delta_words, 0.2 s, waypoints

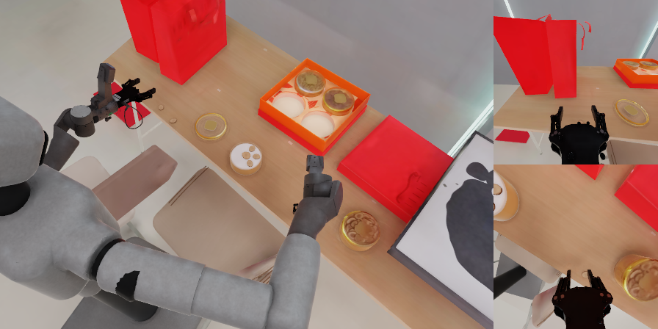R 177 1043 449, 3 98 21, 99 1 -15, 41. L -364 962 900, 59 25 77, 80 -1 -61, 70. Camera 1096, 0 86 51, 100 0 0

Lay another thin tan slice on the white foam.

R right 11 down 4 near 11 ccw 1 open 1
